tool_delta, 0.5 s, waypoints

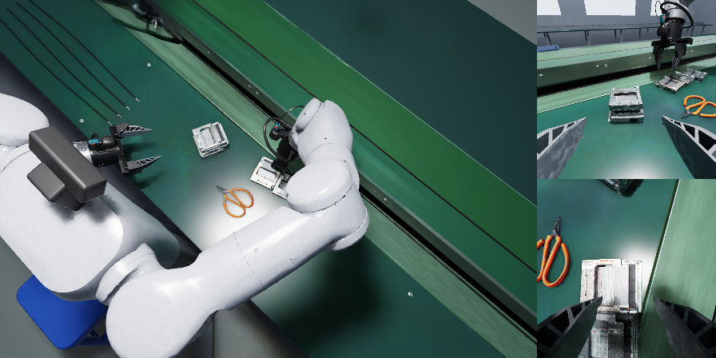R 28 956 347, -36 93 0, 45 17 88, 52. L -317 901 369, 87 34 35, 38 0 -93, 82. Camera 1017, 0 96 29, 100 0 0

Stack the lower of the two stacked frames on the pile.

R497499540500500499501 L500500500500500500501
